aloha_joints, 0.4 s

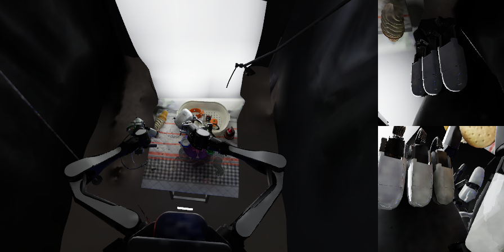R joints 2 -82 54 -56 -46 -30, 473 0 191, 3 9 -100, -83 -55 -7, 38, tips 35 103 72, 38 39 77, 22 74 7, 37 72 -7, 50 71 -23. L joints 11 -55 56 59 72 -55, 485 212 112, 39 -56 -73, 59 76 -27, 78, tips 20 -123 81, 20 -19 83, 19 -76 9, 34 -74 0, 49 -77 -18. Camera -94 -8 1162, 52 1 -86, 4 -100 1
[0.196, -0.965, 0.981, 1.029, 1.255, -0.952, 0.83, 0.020, -0.123, 0.081, 0.020, -0.019, 0.083, 0.019, -0.076, 0.009, 0.034, -0.074, 0.000, 0.049, -0.077, -0.018, 0.033, -1.432, 0.936, -0.982, -0.808, -0.525, 0.41, 0.035, 0.103, 0.072, 0.038, 0.039, 0.077, 0.022, 0.074, 0.007, 0.037, 0.072, -0.007, 0.050, 0.071, -0.023]

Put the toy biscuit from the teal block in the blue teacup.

[0.197, -0.964, 0.981, 1.029, 1.255, -0.952, 0.79, 0.020, -0.123, 0.081, 0.020, -0.018, 0.083, 0.019, -0.076, 0.009, 0.034, -0.074, 0.000, 0.049, -0.077, -0.018, -0.050, -1.555, 0.927, -1.032, -0.922, -0.469, 0.00, 0.035, 0.104, 0.072, 0.038, 0.039, 0.077, 0.022, 0.074, 0.007, 0.037, 0.072, -0.007, 0.050, 0.071, -0.023]
